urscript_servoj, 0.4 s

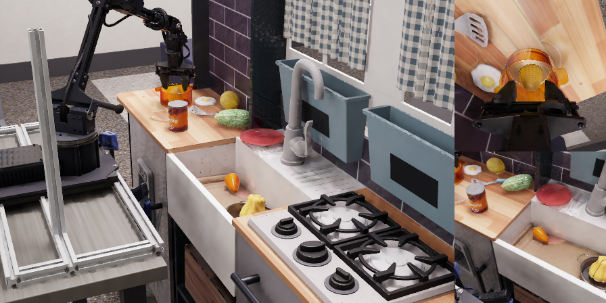R joints 44 39 -18 6 54 -14, 324 334 191, 12 22 -97, -82 57 2, 41. Camera -195 -1134 697, 37 83 -41, 91 -41 0
servoj([0.7739, 0.6883, -0.3086, 0.0979, 0.9367, -0.2375])
rq_move(61)

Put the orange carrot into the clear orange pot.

servoj([0.6058, 0.3690, 0.0825, 0.2526, 0.8143, -0.5023])
rq_move(62)
